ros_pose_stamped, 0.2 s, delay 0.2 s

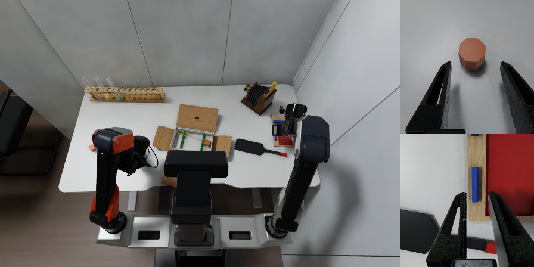R 398 -387 71, 43 -2 -90, -5 -100 0, 19. L 337 340 35, 66 56 -51, 65 -76 1, 47. Camera -114 -35 986, 48 2 -88, 2 -100 -1
right_pose: {position: {x: 0.3975, y: -0.3870, z: 0.0707}, orientation: {x: 0.976, y: -0.024, z: 0.218, w: 0.003}}
right_gripper: {position: 0.0194}
left_pose: {position: {x: 0.3369, y: 0.3398, z: 0.0350}, orientation: {x: -0.813, y: -0.304, z: -0.468, w: 0.168}}
left_gripper: {position: 0.0467}

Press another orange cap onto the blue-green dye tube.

right_pose: {position: {x: 0.3977, y: -0.3869, z: 0.0709}, orientation: {x: 0.976, y: -0.024, z: 0.218, w: 0.003}}
right_gripper: {position: 0.0201}
left_pose: {position: {x: 0.3449, y: 0.3518, z: 0.0201}, orientation: {x: -0.822, y: -0.286, z: -0.466, w: 0.163}}
left_gripper: {position: 0.0478}
